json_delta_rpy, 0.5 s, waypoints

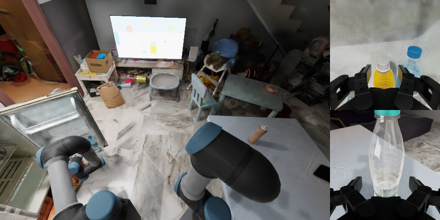R 178 -505 857, -49 -70 -52, -82 57 0, 85. L 508 744 503, 88 32 -36, 35 -94 2, 49. Camera -115 -9 1678, 69 2 -72, 5 -100 3

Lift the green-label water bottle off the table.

{"right": {"position": {"x": -14.6, "y": -19.1, "z": -16.2}, "grip": 0.53}, "left": {"position": {"x": -34.7, "y": -9.3, "z": 9.1}, "rotation": {"roll": 0.5, "pitch": -0.5, "yaw": 0.1}}}
